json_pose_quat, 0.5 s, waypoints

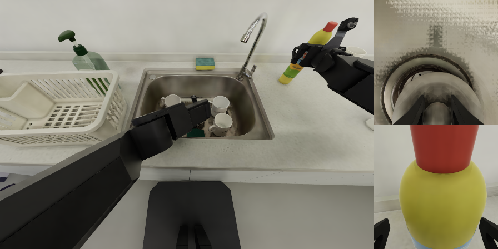R 707 -473 149, 95 -19 -25, -19 -98 -1, 94. L 623 -41 -199, 28 4 -96, 23 -97 3, 28. Base. Camera 220 24 413, 51 -1 -86, -2 -100 0
{"right": {"position": [0.707, -0.473, 0.149], "rotation": [0.056, 0.786, -0.081, 0.611], "gripper": 0.094}, "left": {"position": [0.623, -0.041, -0.199], "rotation": [0.003, -0.983, -0.116, -0.142], "gripper": 0.028}, "base": [0.000, 0.000, 0.000]}

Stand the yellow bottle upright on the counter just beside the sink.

{"right": {"position": [0.708, -0.472, 0.150], "rotation": [0.055, 0.786, -0.080, 0.611], "gripper": 0.095}, "left": {"position": [0.624, -0.039, -0.200], "rotation": [0.004, -0.983, -0.117, -0.141], "gripper": 0.000}}
